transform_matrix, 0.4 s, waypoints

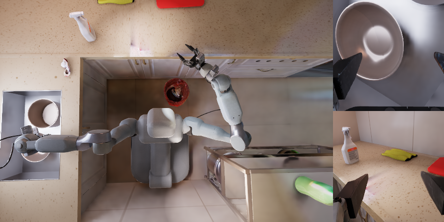R 444 -131 996, 70 71 -8, 71 -70 0, 71. L -60 772 798, -1 39 -92, 33 -87 -37, 89. Camera 20 8 1942, 8 -4 -100, -3 -100 4
right matrix: 0.060 0.715 0.697 0.444 0.059 -0.699 0.712 -0.131 0.996 -0.002 -0.084 0.996; gripper: 0.071
left matrix: 0.943 0.333 -0.012 -0.060 0.311 -0.866 0.393 0.772 0.121 -0.374 -0.919 0.798; gripper: 0.089

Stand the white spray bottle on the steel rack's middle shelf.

right matrix: 0.059 0.715 0.697 0.444 0.060 -0.699 0.713 -0.131 0.996 -0.001 -0.084 0.996; gripper: 0.070
left matrix: 0.914 0.349 0.208 -0.003 0.239 -0.876 0.419 0.758 0.329 -0.333 -0.884 0.826; gripper: 0.095
